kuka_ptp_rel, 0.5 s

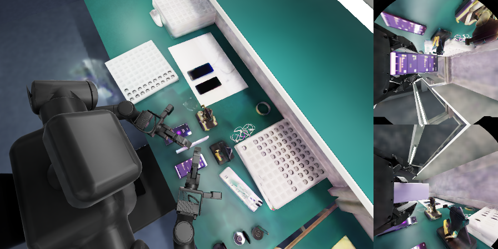R joints 174 -113 -113 -130 -122 -17 25, 309 -29 189, 60 80 0, 0 -1 -100, 89. L joints 33 22 -5 -125 96 41 -6, 282 -6 183, 54 -84 -5, 0 -6 100, 71. Camera 204 -114 926, 15 27 -95, 89 -46 1

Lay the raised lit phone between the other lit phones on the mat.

R: PTP_REL {A1 -7.99, A2 17.80, A3 10.96, A4 -10.69, A5 10.67, A6 -9.23, A7 -12.28}
R: GRIP(89.0)
L: PTP_REL {A1 1.24, A2 1.20, A3 -2.49, A4 -11.89, A5 -11.21, A6 -1.40, A7 23.80}
L: GRIP(56.6)
